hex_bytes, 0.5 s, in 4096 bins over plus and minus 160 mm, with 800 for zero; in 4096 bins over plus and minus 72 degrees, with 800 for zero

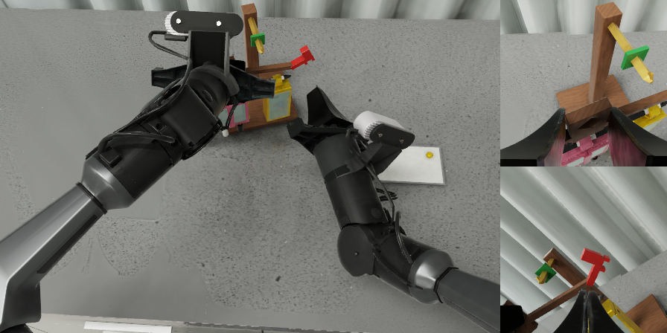R 71 531 379, -25 -3 97, 68 71 20, 0. L -59 508 418, 10 63 77, 99 1 -14, 29. Camera 715, -4 88 47, 100 4 0

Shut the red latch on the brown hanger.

9607409307FE809B77FFF800800800800800800FFF
